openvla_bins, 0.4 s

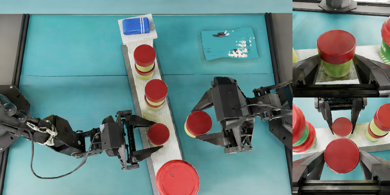R 121 58 575, -66 29 70, -12 -95 28, 54. L 26 104 688, 97 -7 24, 14 95 -28, 52. Camera 797, -1 -29 -96

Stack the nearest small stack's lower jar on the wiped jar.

127 128 128 128 128 128 158 128 128 130 128 126 128 255
